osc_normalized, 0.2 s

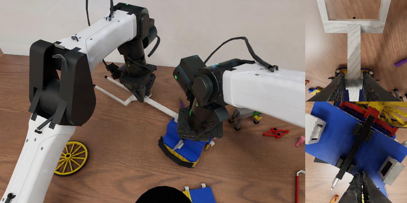R 301 -93 116, 22 -1 -97, -4 -100 0, 0. L 429 61 125, -8 -18 -98, 87 -49 2, 19. Camera -25 2 567, 70 4 -71, 9 -100 3

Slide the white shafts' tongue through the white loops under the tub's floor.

[-0.001, 0.002, 0.000, 0.000, 0.000, 0.000, 1.00, -0.014, -0.023, -0.001, -0.002, 0.006, -0.005, 0.91]
